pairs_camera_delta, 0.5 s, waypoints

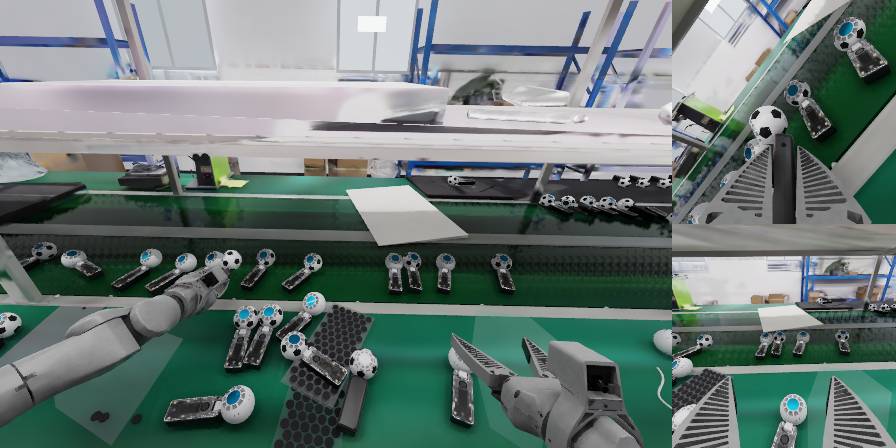R 282 217 495, 2 -13 99, 100 5 -1, 119. L -347 161 816, 1 -6 100, 60 80 5, 29. Base. Camera 632, 2 -87 -49

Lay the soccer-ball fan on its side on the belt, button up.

R: position x=+0 y=+0 z=+0 | L: position x=-21 y=+0 z=+69 rotation rx=+4.1 ry=+0.0 rz=+18.0 grip=-29 | base forward=+0 left=+0 turn_left=-0.1
